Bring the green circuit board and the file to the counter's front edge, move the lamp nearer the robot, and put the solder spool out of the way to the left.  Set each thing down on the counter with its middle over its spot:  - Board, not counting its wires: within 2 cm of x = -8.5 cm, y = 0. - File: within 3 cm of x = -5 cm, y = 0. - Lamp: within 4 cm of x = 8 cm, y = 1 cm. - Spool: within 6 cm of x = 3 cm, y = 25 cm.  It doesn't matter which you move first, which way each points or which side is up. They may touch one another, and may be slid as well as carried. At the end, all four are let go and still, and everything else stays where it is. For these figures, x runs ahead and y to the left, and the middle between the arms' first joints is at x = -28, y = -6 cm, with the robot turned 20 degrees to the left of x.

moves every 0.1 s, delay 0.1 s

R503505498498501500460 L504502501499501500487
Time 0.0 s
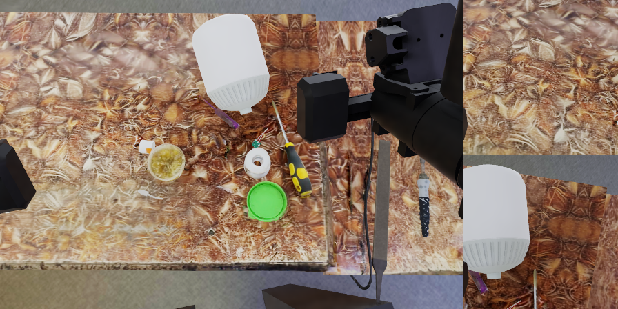C571 R537586305481561577598503522086 L428588281486564575598500518087

R507510497496502500460 L508505502499502500488
R516525493490504499462 L522514505497505500500
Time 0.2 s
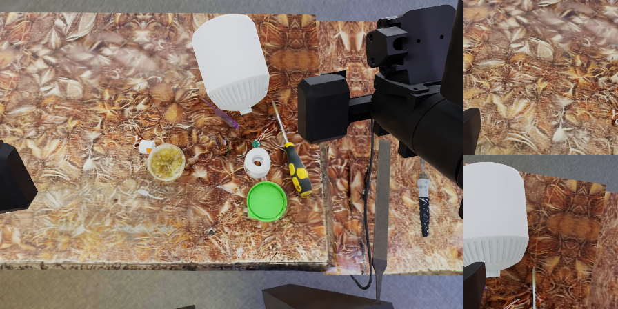C571 R539588304482563575598503521049 L430589282488565575599500517073

R523537488485506499484 L533521507495508501500
R531549485480508499505 L546528510493510501500
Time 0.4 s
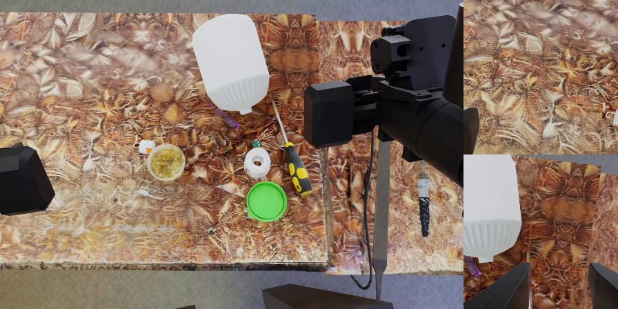C571 R543595302485571569599505516033 L437593283491568573599501511074

R533552484479509499500 L553533511492512501500
R534554483478509498500 L556535512492513501500
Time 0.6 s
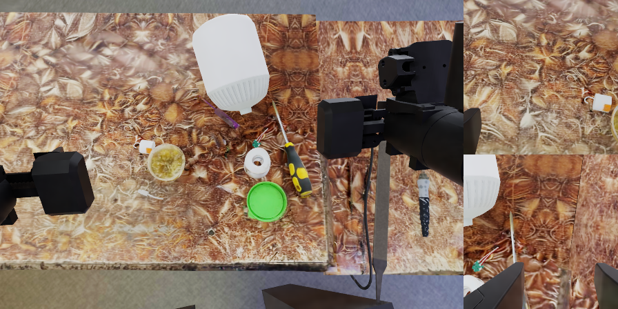C571 R550605298489580558599507509033 L447600284496572570600502503074

R534555482478509498500 L555535511492513501500
R534555482478509498500 L555534512492512501500
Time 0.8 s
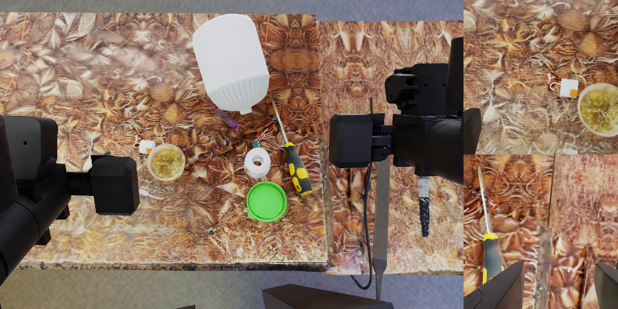C571 R557616294494589546600506502033 L458607286502575566600503493074

R534554482478509499500 L556534512492512501500
R534554482478509499500 L556535512492512501500
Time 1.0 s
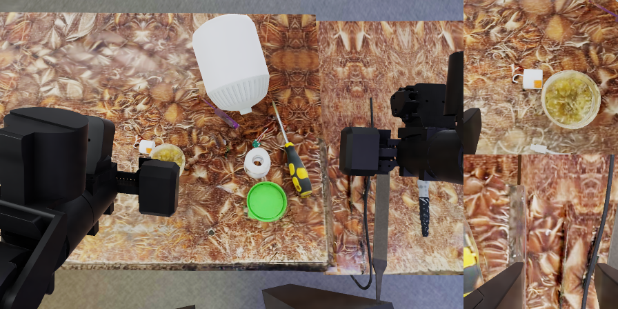C571 R563627291496595532600506495033 L470614288507579560599503485074

R534554483478509499500 L556534511492513501500
R529546485481508498500 L556534511492513501500
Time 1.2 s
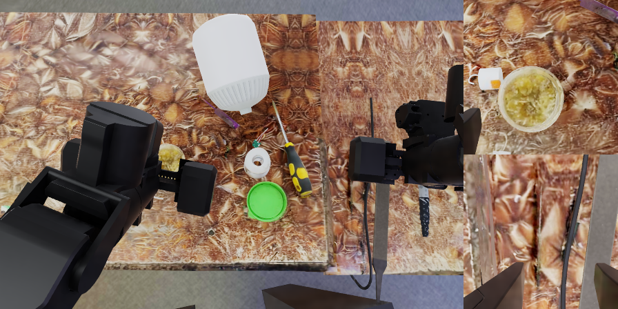C571 R570638287498599517599505487033 L481621290510583555597504476074

R524537487484506499500 L556534512492513501500
R515522493491503499500 L556534512492513501500
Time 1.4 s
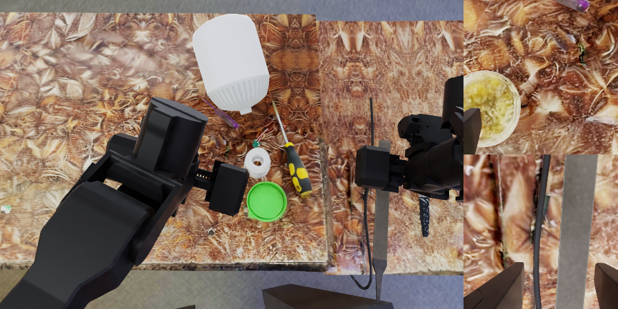C571 R574646284499600505598502483033 L492628291514586549594503467074

R509512497495502499500 L555534512492513501500
R503503499 L544526509494510500500
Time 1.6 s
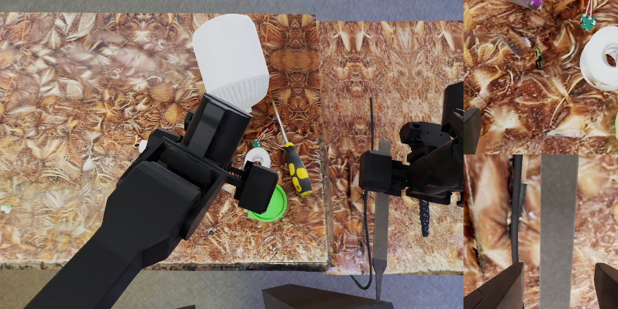C571 R576649283499600501598501482033 L503635293518589543591501460074

R502501500 L533520506495508500500
L519511504498504500500
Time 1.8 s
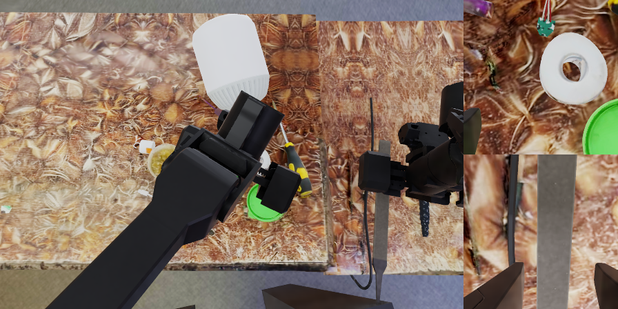C571 R576649283499600500598501482033 L510640294520590538589499454074

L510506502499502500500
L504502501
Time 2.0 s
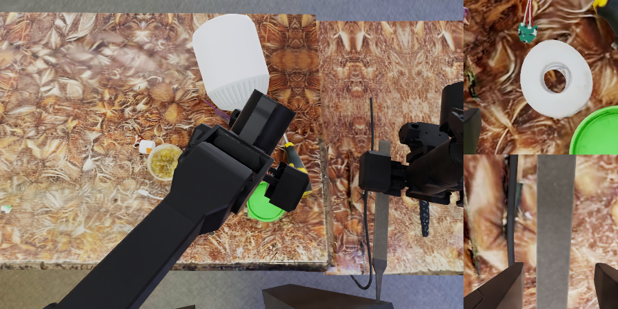C571 R576649283499600500598501482033 L512641294521591537588499453074

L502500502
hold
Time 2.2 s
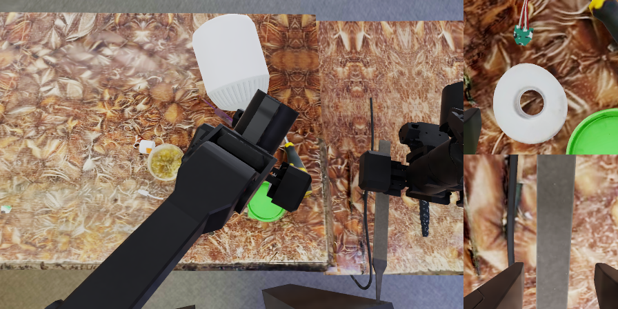C571 R576649283499600500598501482033 L512641295521591537588499453074

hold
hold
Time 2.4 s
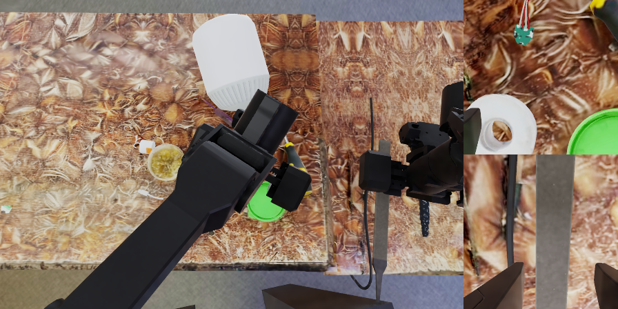C571 R576649283499600501598501482033 L512642295520591537588499453074

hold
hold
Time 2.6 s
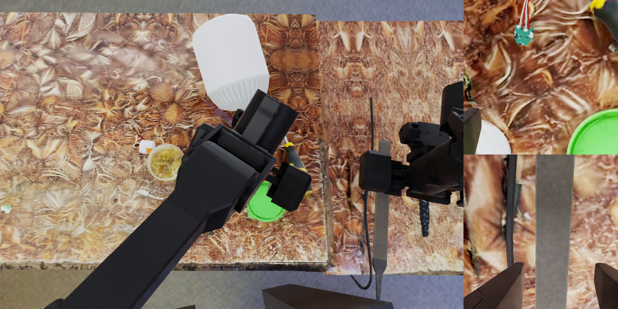C571 R576649283499600501598501482033 L512642295521591537588499453074

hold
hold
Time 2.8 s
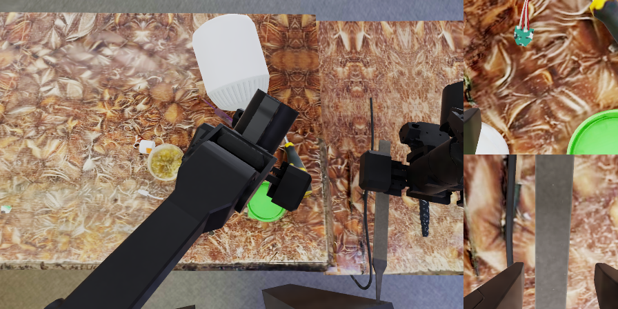C571 R577649283499600501598501482033 L512642295521591537588499453074

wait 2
R499512496 L490501497500495500500
R498524493501501501500 L481503494499489500500
R498532494 L463508489499479500500
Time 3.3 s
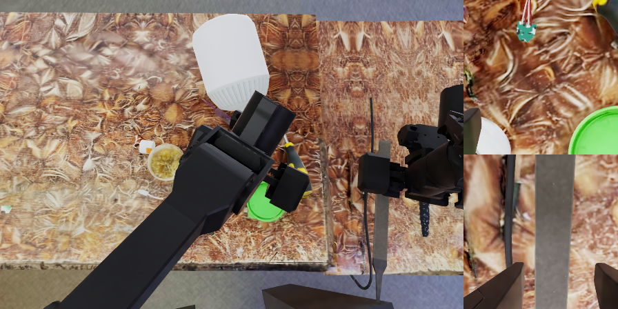C571 R576653281500600501598501481033 L509642294518591537591499458074

R500533497 L450511486499471500500
R500526499 L463523497499479501500
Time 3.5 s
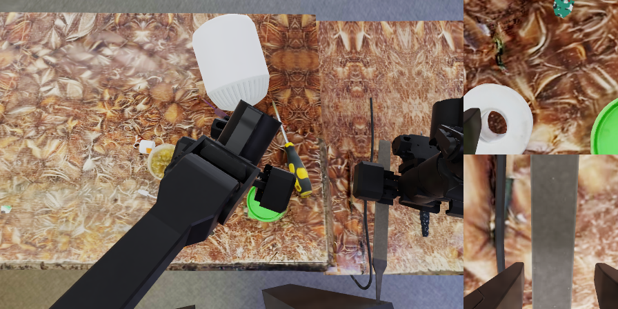C571 R576658281499600501598501481033 L502643292513591539596499471074

R499517499 L485532509500491501500
R499508501 L498529513
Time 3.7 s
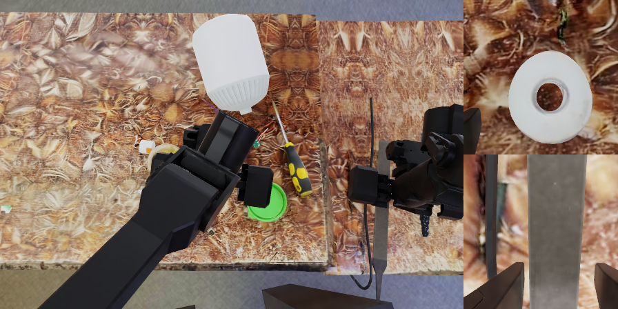C571 R576663281499600502598501481033 L495648292506591541599500485074

R499503499 L500525510
R499501500499500500466 L501513506500500500465
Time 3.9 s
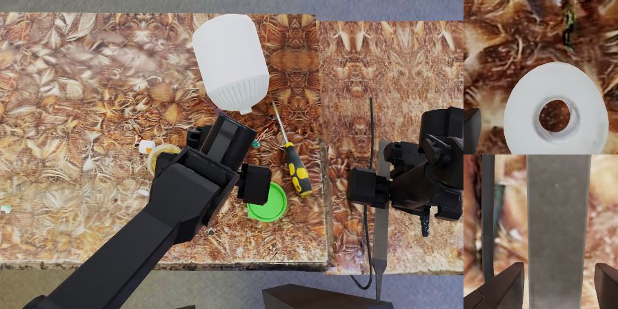C571 R576665281499600501598501481033 L495655295506591541599500485074

R500501500499500500466 L500505502500500500465
R500500499500500500479 L500499500500500500479
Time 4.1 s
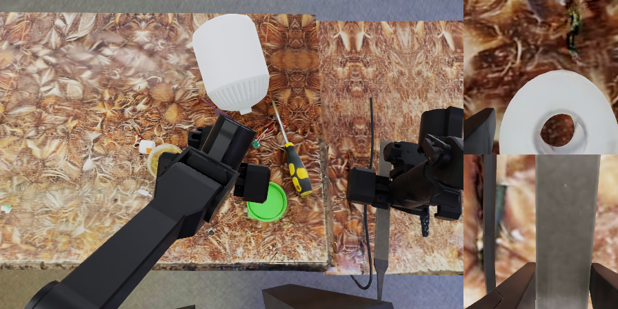C571 R576664281499600501598501481021 L495657295506591541599500485047

R500500499500500500480 L500499500500500500493
R499500499500500500480 L500500500500500500493
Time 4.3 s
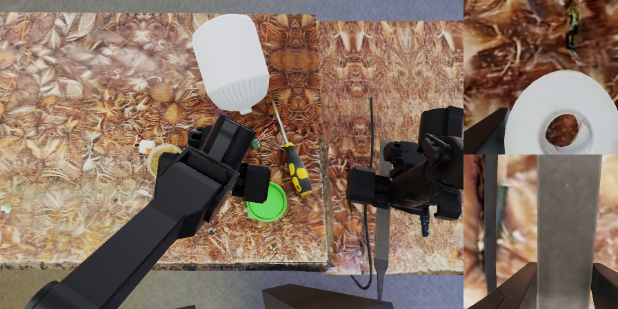C571 R576664281499600501598501481021 L495657295506591540599500485046

R500500500500500500480 L501498500500500500493
hold
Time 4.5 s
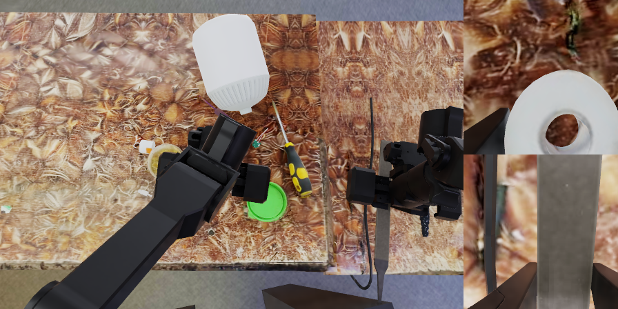C571 R576664281499600501598501481021 L496656296506591541599500485046

hold
hold
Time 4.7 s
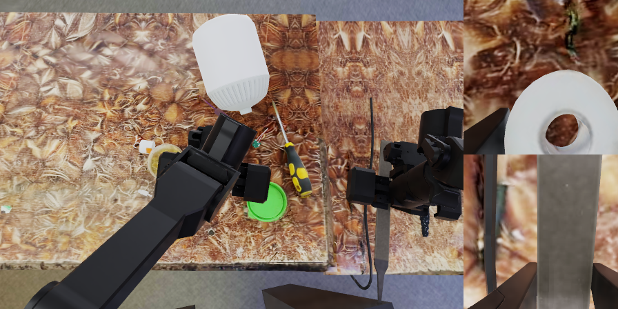C571 R576664281499600501598501481021 L496656295506591540599500485046

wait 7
R501490502 L500488500
R501480504 L500477500
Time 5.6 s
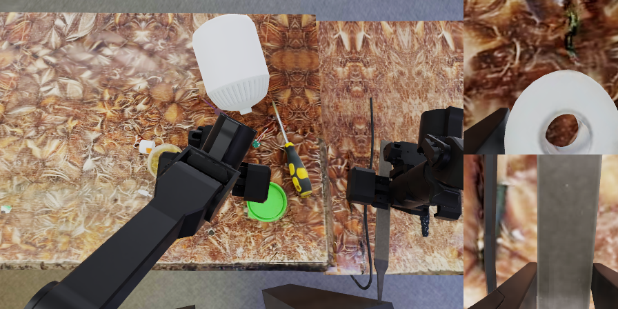C571 R576664281499600501598501481021 L496656295506591540599500485046

R498461507 L484466499
R496448508 L467462498
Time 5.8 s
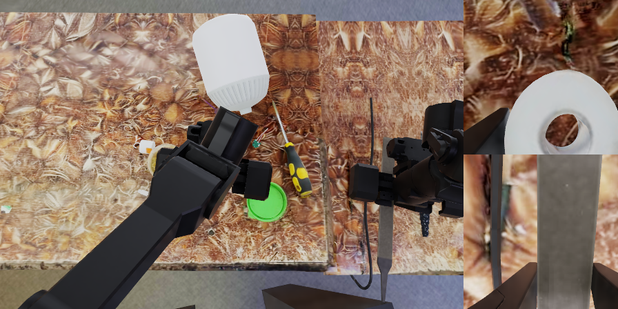C571 R576657282499600501598501481021 L494648295506591540599500485046

R478459502501513500490 L446476498
R462479492500526500490 L437493498
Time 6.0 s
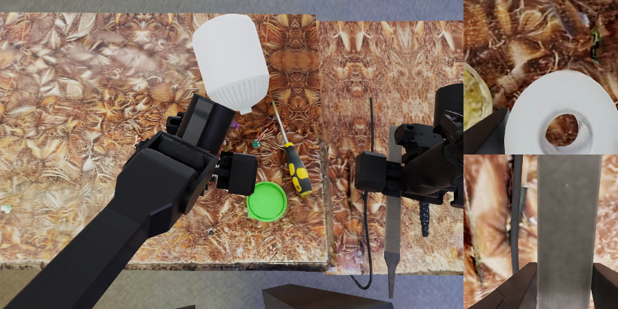C571 R573647283499600501597501477021 L484641296506591541599500485046

R449494486500533501490 L431503497
R446498484500533501490 L432501498
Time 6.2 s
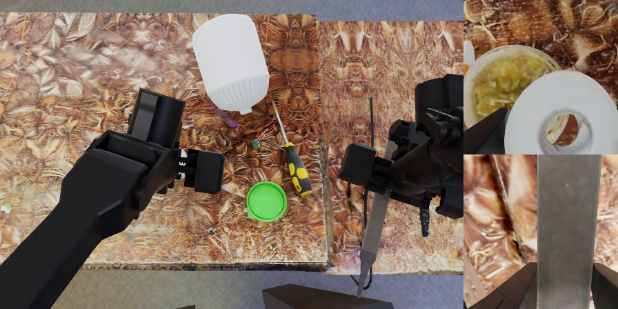C571 R563646280500600500589500454021 L470642296506591540599500486046

R444501483500533501490 L432500498
R444500484501533501490 L432500498
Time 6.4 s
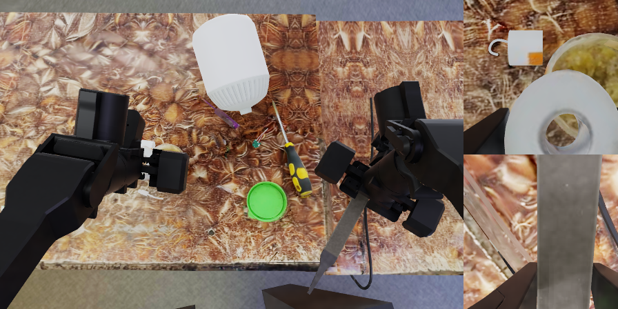C571 R552646277500600499576499435021 L456642296507591540599499485046

R443501484501533501490 L440510497
R443501485500534501490 L447518498
